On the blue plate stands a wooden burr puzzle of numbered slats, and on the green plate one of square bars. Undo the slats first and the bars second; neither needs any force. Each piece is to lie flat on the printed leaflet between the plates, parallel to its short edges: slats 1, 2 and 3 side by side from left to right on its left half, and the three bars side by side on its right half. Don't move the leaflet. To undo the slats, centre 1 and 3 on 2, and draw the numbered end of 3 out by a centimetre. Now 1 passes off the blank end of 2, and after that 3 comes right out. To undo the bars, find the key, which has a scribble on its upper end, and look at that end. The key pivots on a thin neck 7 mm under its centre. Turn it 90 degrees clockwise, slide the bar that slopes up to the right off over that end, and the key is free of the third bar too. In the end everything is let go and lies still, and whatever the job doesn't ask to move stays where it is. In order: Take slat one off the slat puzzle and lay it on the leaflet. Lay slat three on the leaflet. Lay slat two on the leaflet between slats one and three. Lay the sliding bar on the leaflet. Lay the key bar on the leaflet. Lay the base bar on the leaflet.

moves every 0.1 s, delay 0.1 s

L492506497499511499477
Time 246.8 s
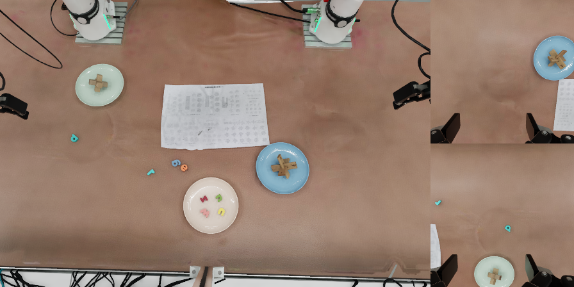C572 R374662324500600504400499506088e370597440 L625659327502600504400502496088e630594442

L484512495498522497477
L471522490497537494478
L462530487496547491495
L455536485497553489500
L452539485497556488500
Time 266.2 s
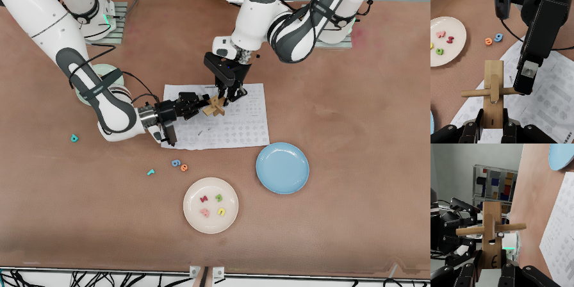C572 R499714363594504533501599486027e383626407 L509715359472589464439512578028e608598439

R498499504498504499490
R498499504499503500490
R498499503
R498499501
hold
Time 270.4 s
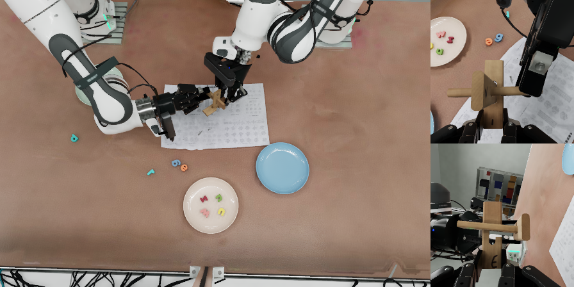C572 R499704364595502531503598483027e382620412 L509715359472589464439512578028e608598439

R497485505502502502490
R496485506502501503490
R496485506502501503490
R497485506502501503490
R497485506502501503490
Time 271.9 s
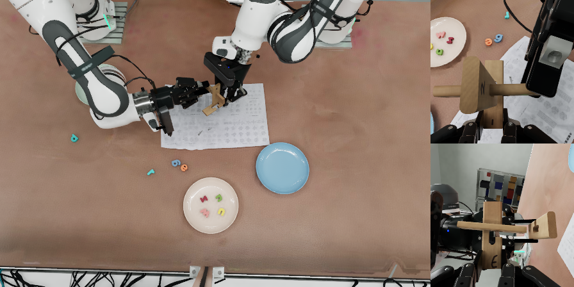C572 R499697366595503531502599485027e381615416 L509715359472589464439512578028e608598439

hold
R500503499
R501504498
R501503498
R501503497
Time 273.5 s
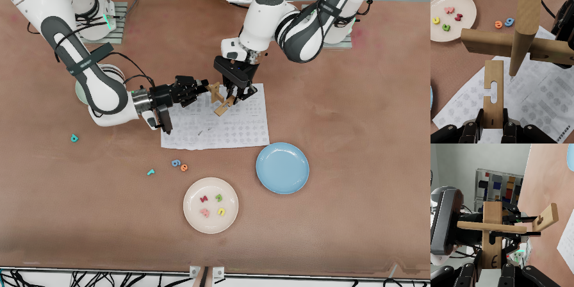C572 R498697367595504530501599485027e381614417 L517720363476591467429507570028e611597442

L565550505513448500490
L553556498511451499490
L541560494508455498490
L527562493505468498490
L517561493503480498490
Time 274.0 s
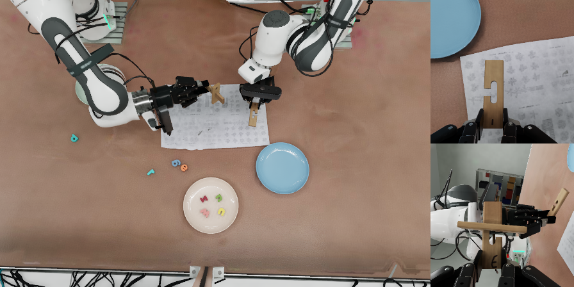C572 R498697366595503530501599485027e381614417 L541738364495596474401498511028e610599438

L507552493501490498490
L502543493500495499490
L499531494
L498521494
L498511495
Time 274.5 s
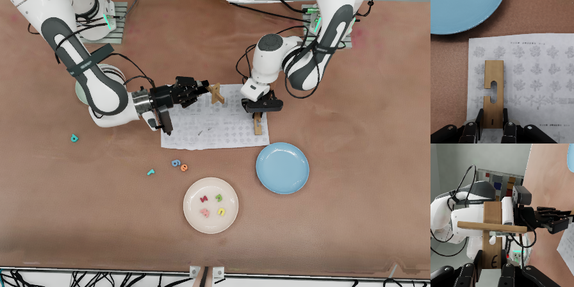C572 R498697366595503530501599485027e381614417 L544756363501597477400500497028e603606427

L499505496
L499501497
L500500497
L500500498
L501501498
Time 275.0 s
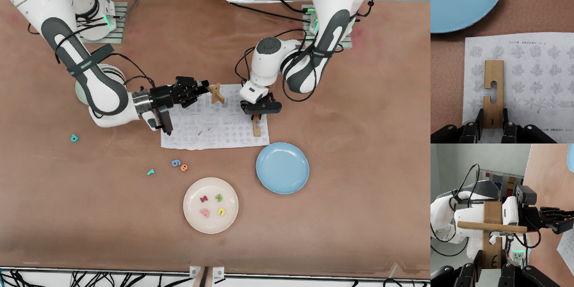C572 R498697366595503530501599485027e381614417 L544758363501597477400500497028e602608426

hold
hold
hold
hold
hold
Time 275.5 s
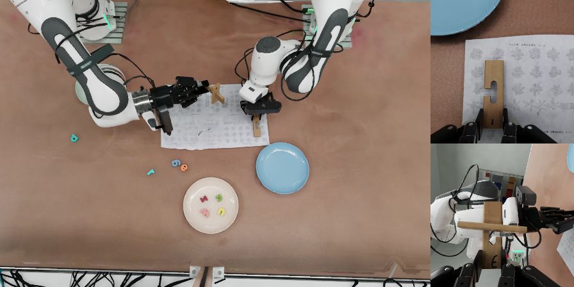C572 R498697366595503530501599485027e381614417 L544758362501597475400500497028e601608427

hold
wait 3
L501499501500500501514
L501499501500500501512
L501500501500500500512
L502500501500500500507
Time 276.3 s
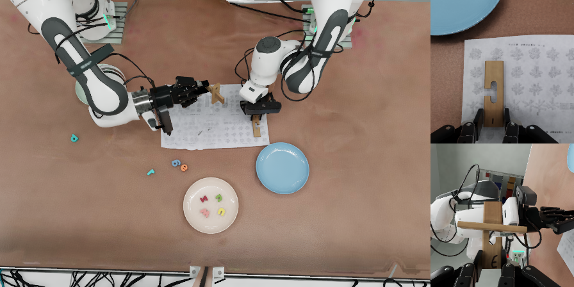C572 R498697366595503530501599485027e381614417 L544758362500597475400500497037e601608426

hold
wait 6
L500485498
L500472496
L498456493504499503500
L498443493509497506500
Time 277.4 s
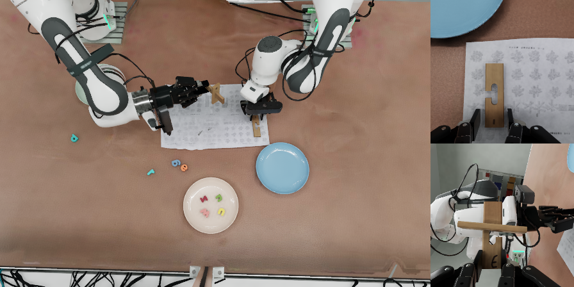C572 R498697366595503530501599485027e381614417 L543756361499597475400498496040e602607427

L498431491516495511500
L500445494513497509500
L497440492517496512500
L489435492522495515526
L480425490528494519526
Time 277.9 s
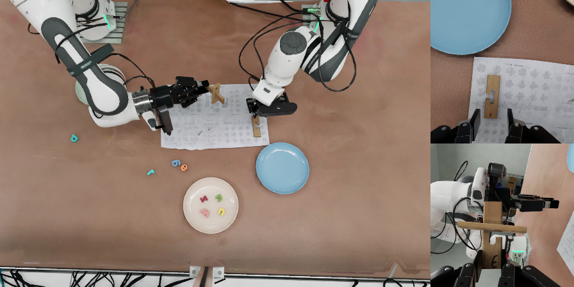C572 R498697366595503530501599485027e381614417 L544735356488599489402487486040e613600433

L472418484531493521526
L466415482533493522512
L459419482535494523500
L452425483536494524500
L446435483538495524500
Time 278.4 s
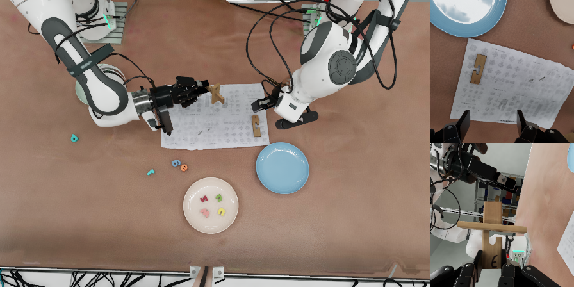C572 R498697366595503530501599485027e381614417 L541705350468592521410476465066e619600431

L444443484540494523500
L441452488541495521500
L440456492542495521500
L441464498540497520500
L444470503538498519500
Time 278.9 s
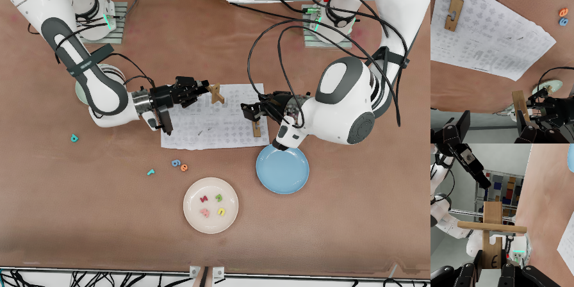C572 R498697366595503530501599485027e381614417 L527689347448567553419482444066e619613412

L450478508529500516500
L454482511521501513500
L466482509512501510500
L475479507507502508500
L483477505504502508500
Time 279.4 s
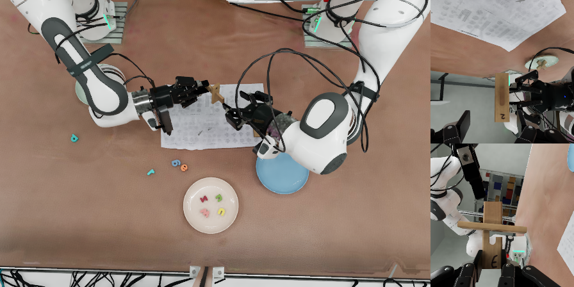C572 R498697366595503530501599485027e381614417 L514689350440544567423491437066e617627400

L487476503503502507500
L489478503504501507500
L489480504504501507500
L490485503503501506500
L493492502502501504500
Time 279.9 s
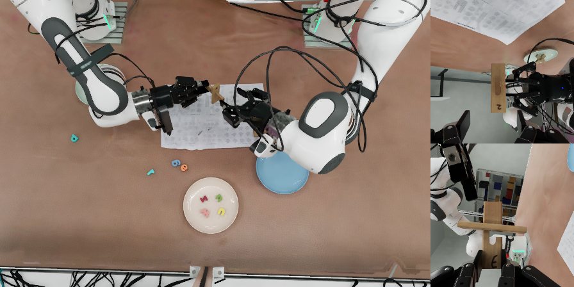C572 R498697366595503530501599485027e381614417 L512684350439541568423490437066e616628399

L495497500501501503500
L498500499
hold
hold
hold
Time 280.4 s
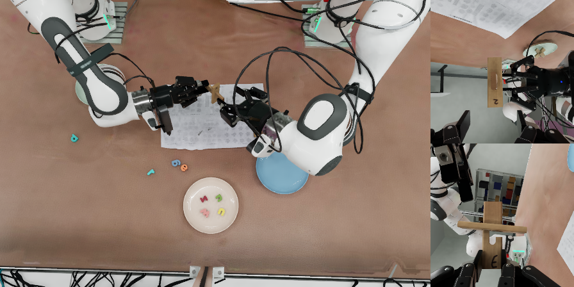C572 R498697366595503530501599485027e381614417 L510683350439538569423489438066e616630399

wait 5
L497501506500500499500
L494502510502500497500
L491505514502500497500
L489508516502499497500
L488510516501498497500
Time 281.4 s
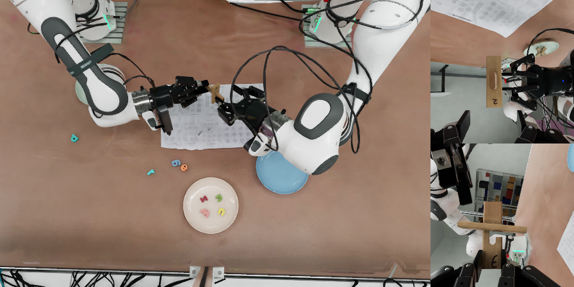C572 R498697366595504530501599485027e381614417 L509683352439537570422489438066e615630399

L488511515501497498500
L489511514500497498500
L490510513500497498500
L492510511499497498500
L494510510498497498500
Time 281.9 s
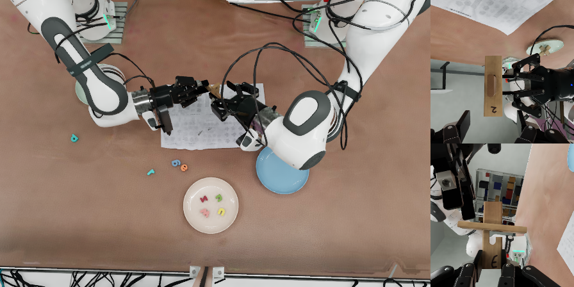C572 R498697366595504530501599485027e381614417 L504686357440536572421491439066e613629399

L495510508498498498500
L497509507498498499500
L498507505498498499500
L499506503498497499500
L500504502498497499500
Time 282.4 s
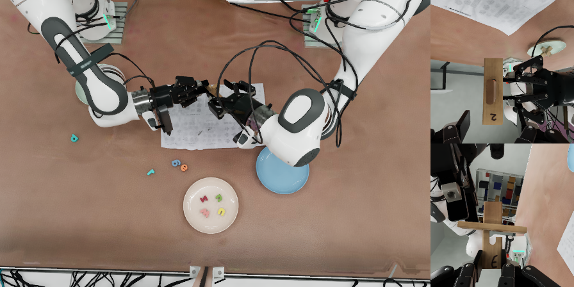C572 R498697366595504530501599485027e381614417 L502688359440536572421492439066e613629400

L500503502498497499500
L500503502498498499500
L500503502498498499500
L501503503
L502503503
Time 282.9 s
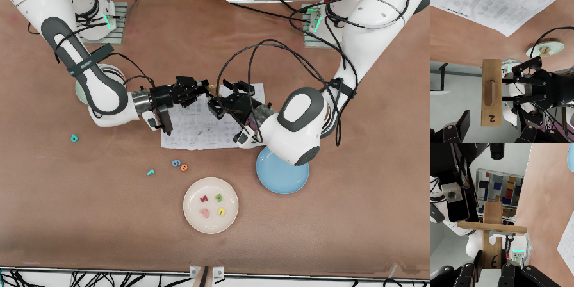C572 R498697366595504530501599485027e381614417 L502688359440537571422491438066e613628400

L503502502
L503501500
L502501498
L501500498
hold
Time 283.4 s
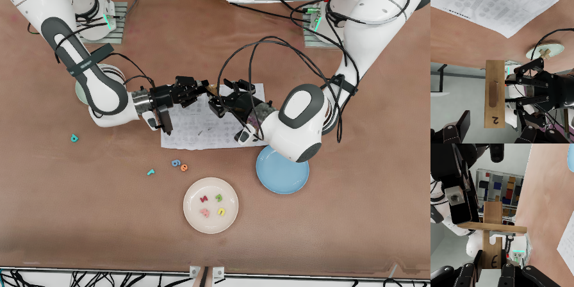C572 R498697366595504530501599485027e381614417 L503689360439538570423491437066e614626401

hold
hold
L499500499500500500460
L499500499500500500460
L499500499500500500460
L499500499500500500460
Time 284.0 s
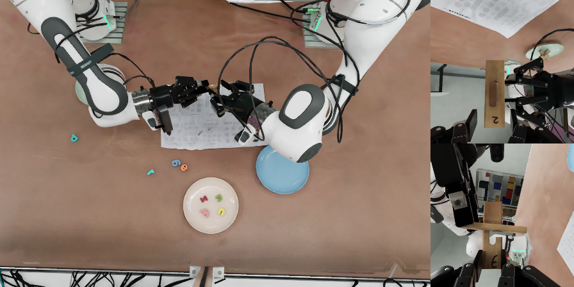C572 R498697366595504530501599485027e381614417 L503689360439538570423491437040e614626401

L499500499500500500468
L499501499500500500472
L499501499500500500472
L499501499500500500472
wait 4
R499500501 L500500498
R497501503 L502500496
R495501506 L505499493
R492501509 L507498490
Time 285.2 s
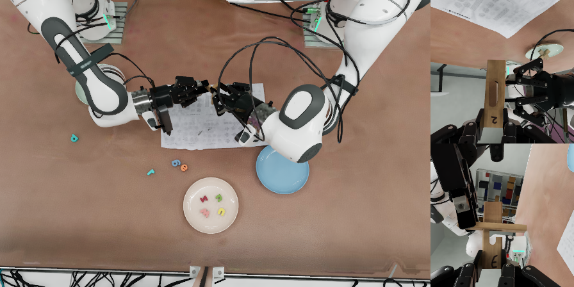C572 R498697366595504530501599485027e381614417 L503689360439538569423491437028e614626401

R490501512 L509497488
R489500514 L510496488
R489500515 L510496488
R489499515 L511496489
R491499512 L510496491
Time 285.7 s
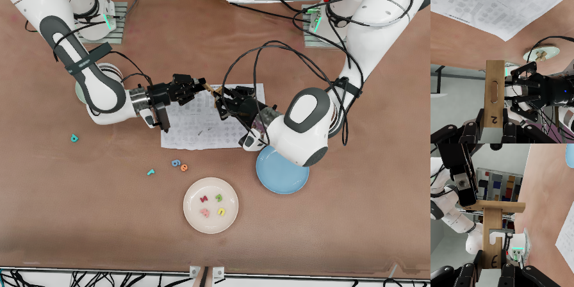C572 R496699369595504531501599485027e381613418 L505689356438539568424491436028e614627401

R493498510 L509496493
R495498507 L508497495
R497497503 L507498498
R497496501 L507498500
R498496500 L507499501
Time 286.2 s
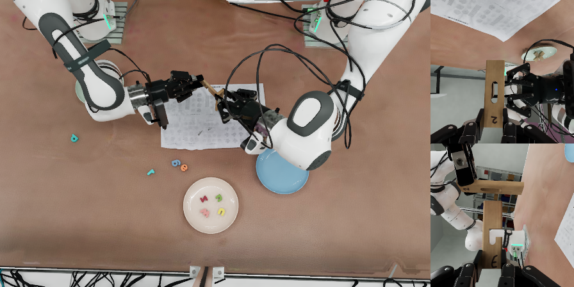C572 R494699372595505531500599485027e380611420 L506688354437538568424490436028e614628400

R498496500 L507498501
R498496500 L506499500
R499497500 L504500499
R501497499 L502500500
R502498499
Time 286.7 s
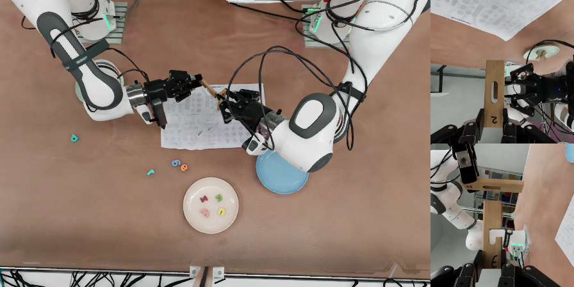C572 R493699373595504531501599485027e380611420 L507688353438538569423490437028e614629399

R502498499 L499499501
R502499499 L499499501
hold
hold
hold
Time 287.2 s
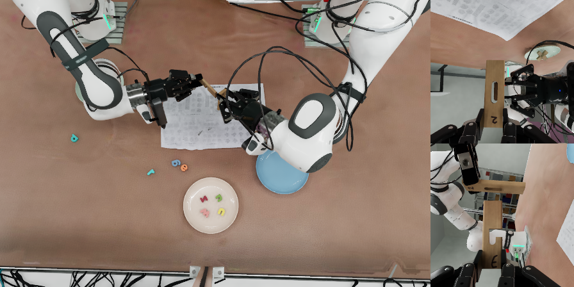C572 R493698372595503530501599485027e380610421 L507688354439538570423491437028e615629399

hold
R498505499498502507490 L510503496493502498490
R497509499497504514490 L520505491485503495490
R497515498495507524490 L536512487475506493490
R498518500494508531490 L548517485467508491490
R503521501493509536490 L559528487462510489490
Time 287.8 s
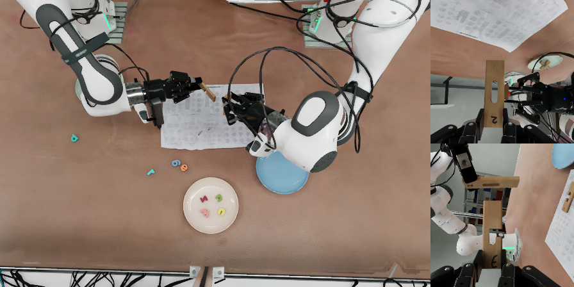C572 R493701371596512527493598483027e380609423 L511690352443546568420489441028e615628399

R506524503492509538490 L566537493461511487490
R510527501492509538490 L572547500462513486490
R513530498492510537490 L576553505463515485490
R518534494492511536490 L577557509464516484490
R521537490492511534490 L578559511465517483490
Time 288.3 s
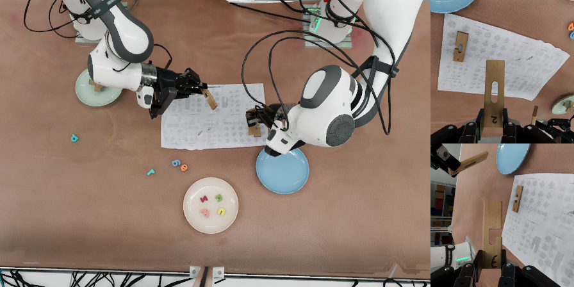C572 R495712370580559510444580479027e387601437 L534706344464583543409480463028e617613411

R526537487492511532490 L576557514466518481490
R524528485493509522490 L557537514475514486490
R527530481494509520490 L555534514476514486490
R523525479495506514490 L541519510483511491490
R526530477494508518490 L541519507483511490490
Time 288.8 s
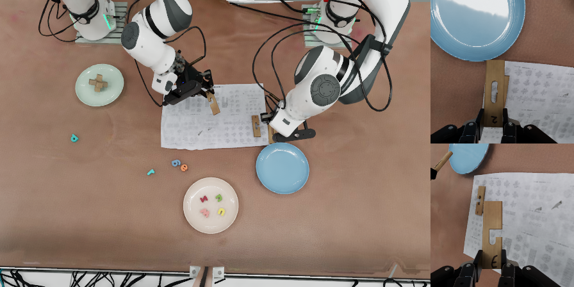C572 R500722371554584497417552482027e397602440 L553726346488598516402490486028e618604423

R525524479493506514490 L532510506489508493490
R531531480491508519490 L534513505487508491490
R535537481490509524490 L527507504490506493490
R538544481488511529490 L522502505492503496490
R538544481488511529490 L516496505495501498490
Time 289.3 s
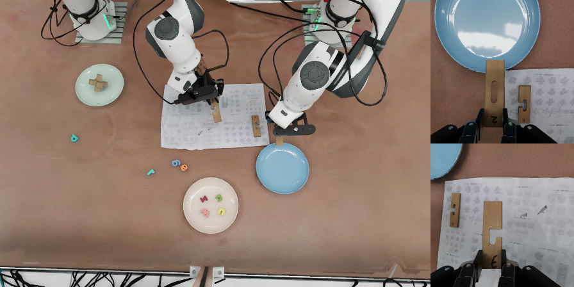C572 R504732368530595487405529489027e409609441 L561733346499600504400499498028e617602427

R537542478487509527490 L515493503496499499490
R535546476489506519490 L515492502496499499490
R533550473490503513490 L514493503496499499490
R526547474492501508490 L512494504497499499490
R519542477493500505490 L509496505
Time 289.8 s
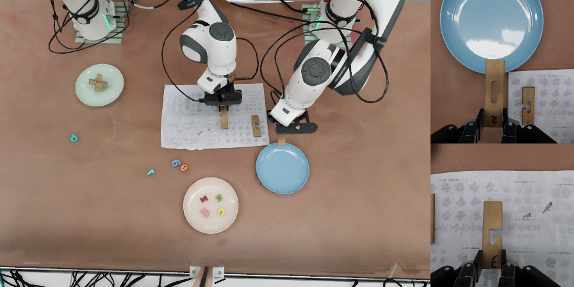C572 R513748367504598480400504498027e428623444 L563733346499600501400499498028e617601429

R515529482494499504490 L504498504
R514519485494499502490 L501500502
R514509487494499501490 L498502500
R513504488494499501490 L498503499
R512504489495498501490 L497503498
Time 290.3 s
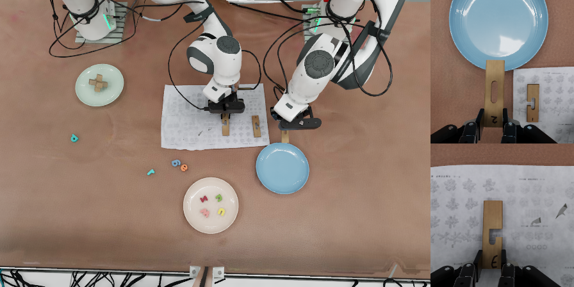C572 R514757365501598478400501499027e434632442 L565731348500600499400500498028e618599432

R511504489495498501490 L497503498
R511504489495498501490 L497503498
R511504490495498501490 L497503498
R511503491495499501490 L497503498
R509502493496499501490 L497502498
R506501496 L498501498
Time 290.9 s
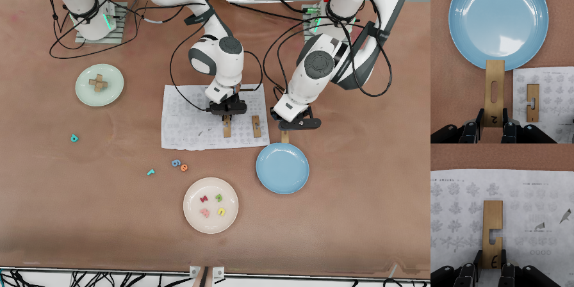C572 R516758362501597476400500497027e435634442 L565732348500600499400500498028e618599432

R503500498 L498500498
L498499498
R498498501 L498499498
R497498502
R497498502
